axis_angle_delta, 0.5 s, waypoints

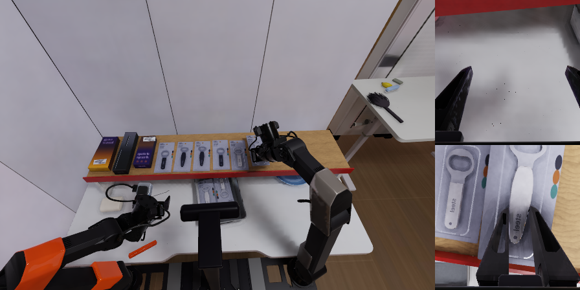R 375 -198 200, 60 9 -80, 14 -99 0, 19. L 238 209 139, 81 -8 -58, -10 -100 0, 92. Camera -106 -14 840, 64 -2 -77, -5 -100 -1

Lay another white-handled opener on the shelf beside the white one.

right position: 0.5 -0.3 -4.0; rotation: -0.18 0.82 -0.54 1.3; gripper: 3.2
left position: 0.0 0.0 0.0; rotation: -0.03 0.71 0.70 0.1; gripper: 9.3
